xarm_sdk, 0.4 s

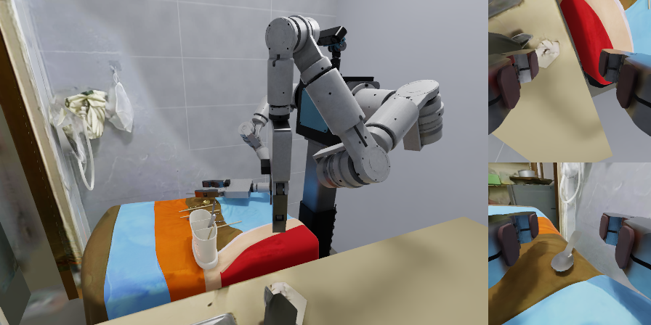R 572 -276 42, 86 -50 -10, -50 -86 -3, 101. L 469 405 261, -9 -12 -99, -40 -91 15, 101. Camera 759 927 631, -32 -88 -34, -94 34 0
right.set_servo_cartesian([572.0, -275.6, 42.4, -164.0, -84.2, -46.2])
right.set_gripper_position(850)
left.set_servo_cartesian([469.0, 404.7, 260.8, 171.6, 2.1, -24.1])
left.set_gripper_position(845)

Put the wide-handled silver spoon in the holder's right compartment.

right.set_servo_cartesian([571.9, -275.5, 42.4, -163.9, -84.2, -46.3])
right.set_gripper_position(849)
left.set_servo_cartesian([440.8, 442.1, 259.7, 175.7, 1.6, -41.4])
